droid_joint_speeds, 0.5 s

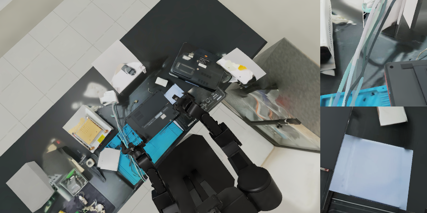R joints -16 14 7 -99 -9 15 77, 481 -220 112, 59 2 -81, 34 -91 23, 73. L joints 1 2 -9 103 -4 9 -36, 468 151 118, 93 2 -37, 2 -100 1, 99. Camera 404 -21 1194, 10 -7 -99, -58 -81 0

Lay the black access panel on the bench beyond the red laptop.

[-0.12, -0.17, -0.03, 0.21, -0.02, -0.22, -0.06, 0.49, 0.30, 0.15, -0.25, -0.23, -0.12, 0.31, -0.50, 0.09]
